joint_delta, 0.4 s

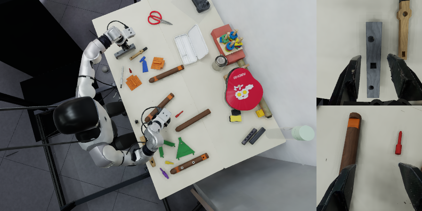R joints -43 -23 5 -15 96 91 -58, 321 -59 89, 57 36 -74, 51 -86 -3, 55. L joints -67 80 -63 49 -60 65 -37, 268 422 66, 26 5 -96, 17 -98 0, 36. Camera 240 -160 1040, 7 17 -98, 93 -37 0

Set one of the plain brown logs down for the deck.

R405556671633593355335499 L500500500500500500500501
